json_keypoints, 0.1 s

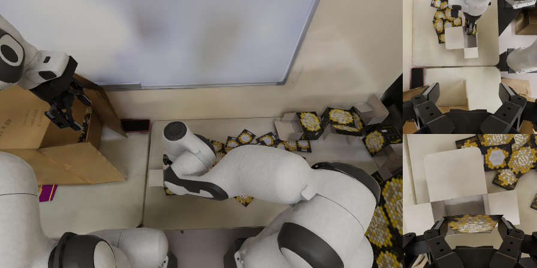R 324 69 209, 13 0 -99, -8 -100 -1, 71. L 325 332 561, -1 -30 -96, -100 2 1, 85. Camera -102 11 1097, 55 -3 -84, -4 -100 1
{"right": {"points": [308.6, 69.5, 328.3, 328.3, 114.5, 209.7, 320.6, 23.8, 208.9]}, "left": {"points": [326.9, 367.2, 675.5, 273.0, 332.7, 561.3, 378.0, 330.5, 560.6]}}

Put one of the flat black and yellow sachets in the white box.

{"right": {"points": [295.6, 88.3, 324.3, 318.2, 127.7, 206.7, 320.0, 50.7, 206.5]}, "left": {"points": [326.9, 367.0, 675.4, 272.9, 332.8, 561.1, 377.8, 330.4, 560.4]}}
